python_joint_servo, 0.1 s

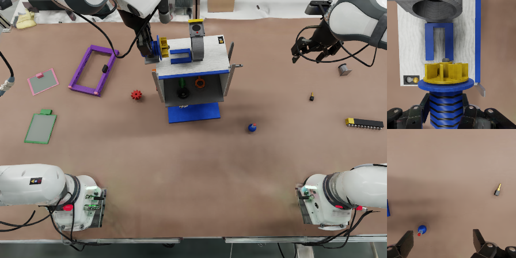R joints 7 -18 8 -131 5 113 12, 438 -389 328, -1 3 -100, 3 -100 -3, 83. L joints 2 -10 -40 -108 -9 109 48, 414 165 424, 3 -8 -100, -99 -12 -2, 44. Camera -51 23 935, 35 0 -94, 0 -100 -1
right.servo_j([0.113, -0.316, 0.148, -2.279, 0.083, 1.974, 0.218])
right.gripper.move(0.083)
left.servo_j([0.035, -0.167, -0.703, -1.879, -0.160, 1.900, 0.844])
left.gripper.move(0.044)

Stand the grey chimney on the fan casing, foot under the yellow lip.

right.servo_j([0.110, -0.300, 0.164, -2.252, 0.054, 1.965, 0.260])
left.servo_j([0.039, -0.086, -0.727, -1.838, -0.106, 1.928, 0.810])
left.gripper.move(0.004)
